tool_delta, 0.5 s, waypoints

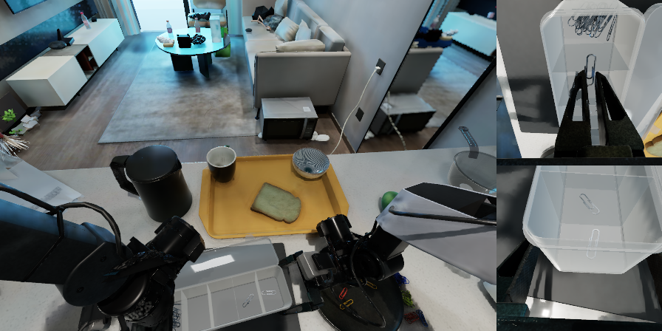R 70 540 128, -91 37 -20, -22 -1 98, 79. L -141 475 74, 1 100 2, -21 -2 98, 7. Camera 573, 0 74 68, 100 0 0

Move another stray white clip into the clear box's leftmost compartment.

R499499500500500500484 L511497549501501498493
